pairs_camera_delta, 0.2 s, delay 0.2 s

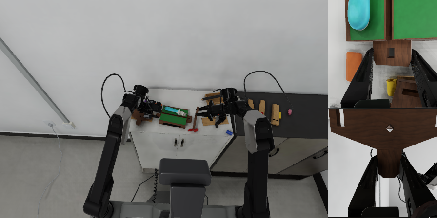R 181 17 976, -85 11 52, -24 79 -57, 28. L -33 24 1075, 63 29 72, -21 96 -20, 44. Camera 927, 0 -56 -83

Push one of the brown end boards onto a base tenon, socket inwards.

R: position x=-5 y=-2 z=-2 rotation rx=+0.9 ry=-0.1 rz=-0.6 grip=-28 | L: position x=+0 y=+0 z=+0 rotation rx=+0.0 ry=+0.1 rz=+0.0 grip=-44
